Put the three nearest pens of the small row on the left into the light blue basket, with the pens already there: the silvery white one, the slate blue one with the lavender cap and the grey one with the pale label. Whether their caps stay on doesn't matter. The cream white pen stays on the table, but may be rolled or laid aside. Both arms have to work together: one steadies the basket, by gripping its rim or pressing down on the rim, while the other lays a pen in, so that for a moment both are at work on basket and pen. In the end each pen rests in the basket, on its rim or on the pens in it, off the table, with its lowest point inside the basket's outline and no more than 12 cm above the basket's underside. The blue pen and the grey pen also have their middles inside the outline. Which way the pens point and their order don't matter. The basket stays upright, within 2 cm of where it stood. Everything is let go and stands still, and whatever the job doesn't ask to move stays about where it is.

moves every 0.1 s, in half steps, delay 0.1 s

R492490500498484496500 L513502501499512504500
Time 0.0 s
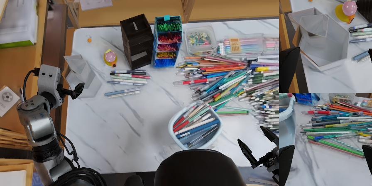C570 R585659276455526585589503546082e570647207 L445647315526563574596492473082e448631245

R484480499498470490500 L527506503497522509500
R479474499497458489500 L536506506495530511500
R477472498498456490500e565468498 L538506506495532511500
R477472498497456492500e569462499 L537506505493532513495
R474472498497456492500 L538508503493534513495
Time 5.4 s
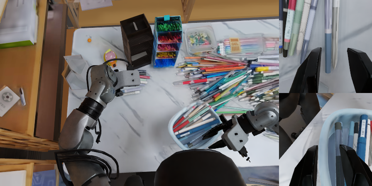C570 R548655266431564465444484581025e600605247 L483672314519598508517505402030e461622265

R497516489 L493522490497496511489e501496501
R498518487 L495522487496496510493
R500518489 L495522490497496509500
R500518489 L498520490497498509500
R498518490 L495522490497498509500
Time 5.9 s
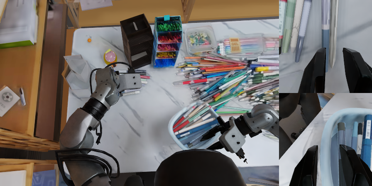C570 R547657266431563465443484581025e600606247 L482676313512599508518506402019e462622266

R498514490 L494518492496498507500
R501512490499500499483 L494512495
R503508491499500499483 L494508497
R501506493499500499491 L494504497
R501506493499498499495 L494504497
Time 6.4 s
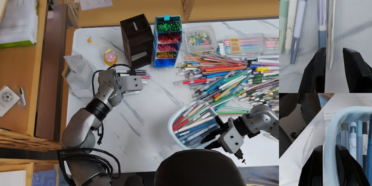C570 R547658265431564465443484581013e600607247 L481677312510599507519505402019e462622266

R501506493499498499495 L496504499
R501504493 L496504499
R500504494 L497502497
R500504494
R500504494
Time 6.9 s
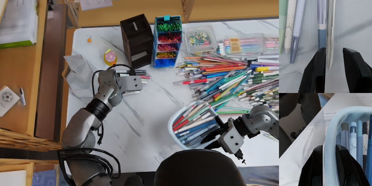C570 R547659265431564465443483581013e600606247 L481678312509599507518505402019e462622266

R500502494
R501502496
R501502496
R501502496
R501502496
R500502497
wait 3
L500512500
L500522500
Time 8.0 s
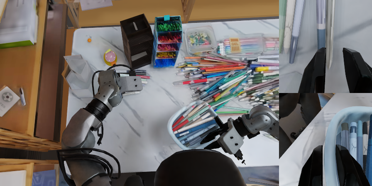C570 R546659265431564465443483581013e600606247 L481678312509599506519504402019e462623266

L501520501
L503516503
L503516503
L503514503
L503512500
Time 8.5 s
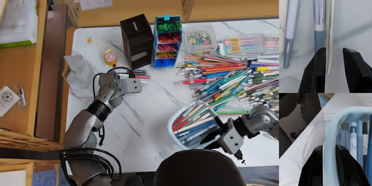C570 R546659265431564465443483581013e600606247 L481682312509599506519505402019e463625266

L504514496
L505518491
L505520489
L507510496
L507504501
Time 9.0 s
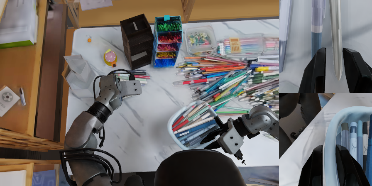C570 R546659265431564465443483581013e600606247 L480684311508599506519505402019e463626265

L507504501
L506504500
L506504500
L506504500
L504504498
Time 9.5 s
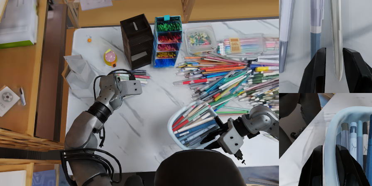C570 R546659265431564465443483581013e600606247 L481684311508599507519505402019e463626265

L504504498
L504504498
L503504497
L503504497
L503504497
L503504497
L503504497500500500481
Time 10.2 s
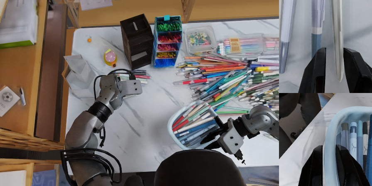C570 R546659265431564465443483581013e600606247 L481684311508599507519505402019e463626265

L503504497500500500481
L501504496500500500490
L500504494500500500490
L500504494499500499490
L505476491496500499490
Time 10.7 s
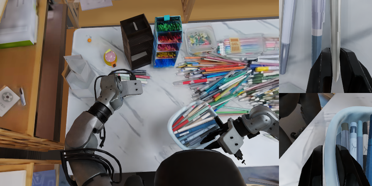C570 R546659265431564465443483581013e600606247 L481684312509599509519507402010e463625265

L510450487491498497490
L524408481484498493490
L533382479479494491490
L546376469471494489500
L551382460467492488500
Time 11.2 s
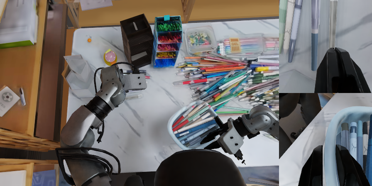C570 R546659265431564465443483581013e600606247 L487666309512599498519496402000e463618267

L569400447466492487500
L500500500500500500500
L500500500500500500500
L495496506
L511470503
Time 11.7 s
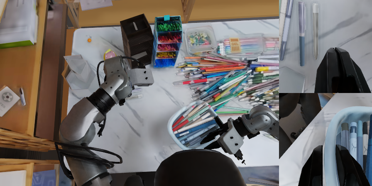C570 R546659265431564465443483581013e600606247 L492657306515599491519488403000e465611270

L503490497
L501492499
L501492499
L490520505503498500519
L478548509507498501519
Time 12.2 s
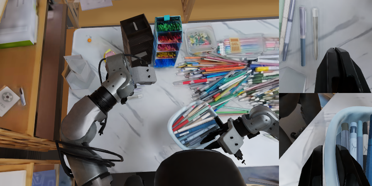C570 R546659265431564465443483581013e600606247 L492658305515598490520487403004e465611270

L471564514511500503514
L481540515513500501500
L485530516510500501500
L485530516510500501500e496504496
L483532515509500503500e496504496
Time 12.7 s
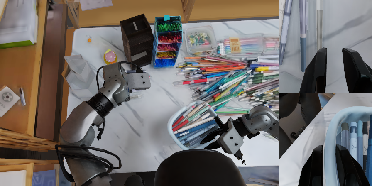C570 R546659265431564465443483581013e600606247 L487669307513599496521493402018e464616268

L486528506
L489522506504500501500
L492520503
L494518503
L493516504504500501500
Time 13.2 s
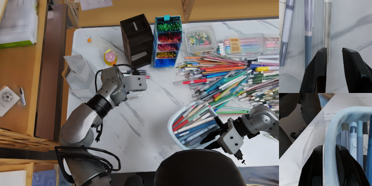C570 R546659265431564465443483581013e600606247 L485674308513599498521495402018e463618268

L495514506
L493514504
L496508504
L497504503
hold
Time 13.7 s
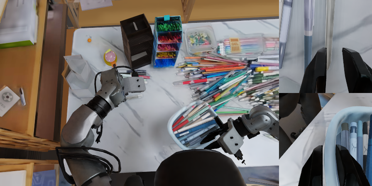C570 R546659265431564465443483581013e600606247 L484677308512599499521496402018e463619267

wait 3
L496512507504502501500
L493522510
L495526511506502503500
L497520509
L497518506
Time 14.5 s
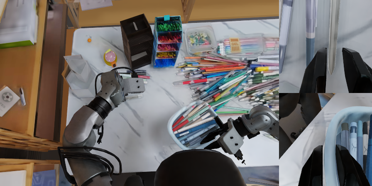C570 R546659265431564465443483581013e600606247 L484681310512599501520499402018e464621267

L497516503
L499514501
L499514501
L500514503
L500512503
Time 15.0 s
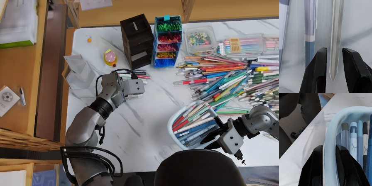C570 R546659265431564465443483581013e600606247 L484685310512599501520499402018e465623267

L499506501
L499506499
L500506497500500500482
L497506497499500501482
L500506494497500500491
